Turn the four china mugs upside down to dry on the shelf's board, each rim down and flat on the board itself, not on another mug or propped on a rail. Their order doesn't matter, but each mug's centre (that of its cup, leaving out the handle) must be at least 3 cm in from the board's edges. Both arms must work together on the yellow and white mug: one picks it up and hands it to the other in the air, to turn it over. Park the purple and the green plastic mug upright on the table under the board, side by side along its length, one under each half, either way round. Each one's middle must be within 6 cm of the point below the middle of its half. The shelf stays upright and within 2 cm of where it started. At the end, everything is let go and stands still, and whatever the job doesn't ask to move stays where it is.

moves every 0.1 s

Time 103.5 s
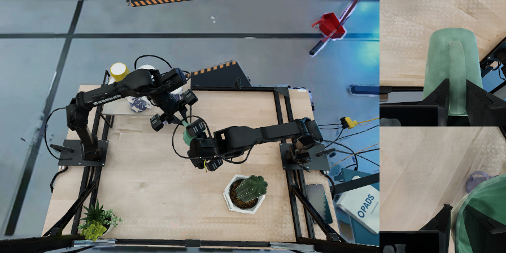C566 R508705321454583532452447570012 L501691335554580475578463550011

R500500500500500500523 L500500500500500500490
R500500499500500500523
R500500500500500500519
hold
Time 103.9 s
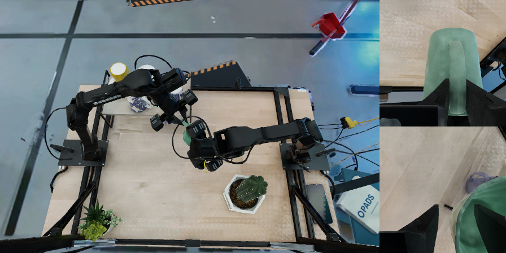C566 R508705320454583532452447570034 L501691335554580475578463550011

R505491497
R511483493
R516475490 L498504501501503501490
R518472489 L496507501503506501490
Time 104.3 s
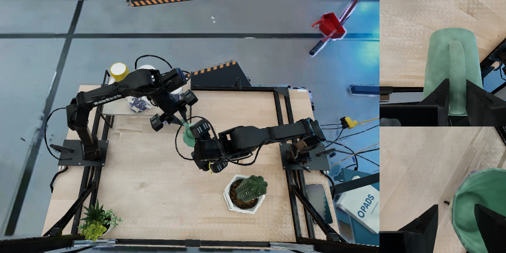C566 R512697317454583532452446569034 L500692335553581474580463548011

R512481493 L496505500502505500490
R510480494500500500514 L495507499503507501490
R510474494500500500514 L492509499504510502490
R508476494500500500508 L493506499504509501490
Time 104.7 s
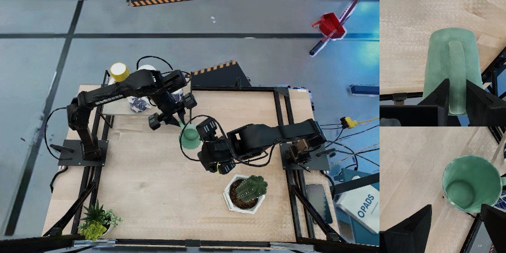C566 R517687314453583531452446569047 L497695335549583472585462536011

R503481499500500500533 L491509499504511501490
R499482503500501500532 L488513498506515502490
R500487503500501500521 L484515497507519503490
R500496501 L484515496507519503490
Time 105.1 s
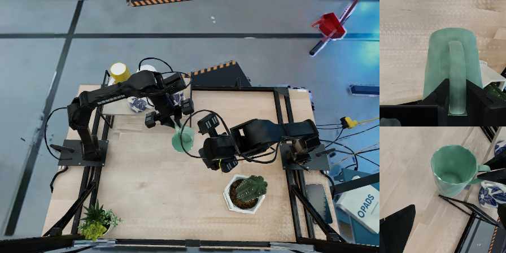C566 R517681315453582532452446570079 L492700334540586469592463515011

R500502500 L484515496507520502490
L484515497507520502490
L483514497507520502490
L483514498507519503490
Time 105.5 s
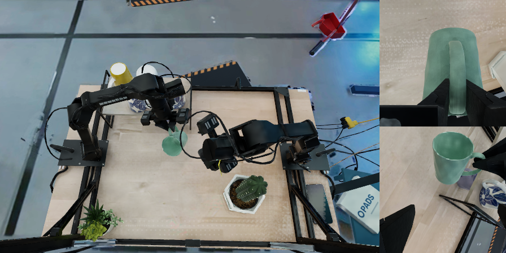C566 R516682314453583532452446570080 L485706333528590468593466486011

L490509499504512502490
L492508499504510501490
L491508498504511501490
L490508499504512502490
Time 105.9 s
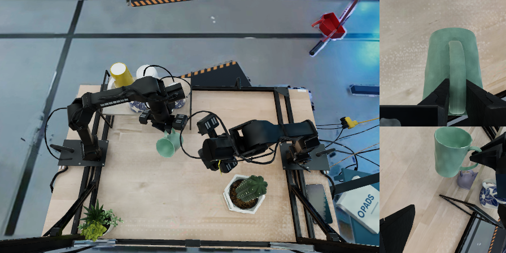C566 R516682314453583532452446570080 L481709333521593469590469469011

L494505500503507501490
L495504500502505501490
L495504499502506501490
L496504499502506501490
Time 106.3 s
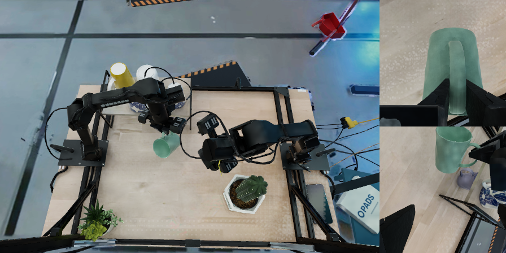C566 R516682314453583532452446570080 L478711333517594470587472460011

L496504500502505500490
L496504500502505500490
L496503500502505501490
L496503500502505501490
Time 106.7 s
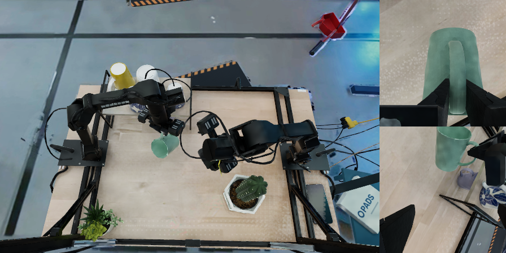C566 R516682314453583532452446570080 L477713333514595471584473454011

L497502500501503500490
hold
hold
hold
